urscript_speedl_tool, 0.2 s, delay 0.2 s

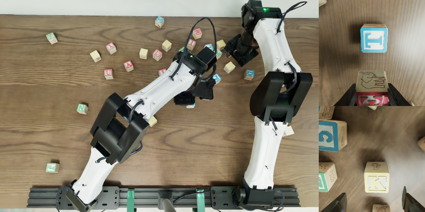R 307 718 438, 1 100 4, 59 3 -81, 53. L 96 712 277, 3 100 5, 1 5 -100, 29. Camera 787, 2 95 32, 100 -2 0

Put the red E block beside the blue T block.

speedl(in_tool([0.000, 0.005, 0.030, -0.03, -0.04, 0.00]), a=5) # right
rq_move(119) # right
speedl(in_tool([0.011, 0.003, 0.047, -0.05, -0.06, 0.02]), a=5) # left
rq_move(207) # left
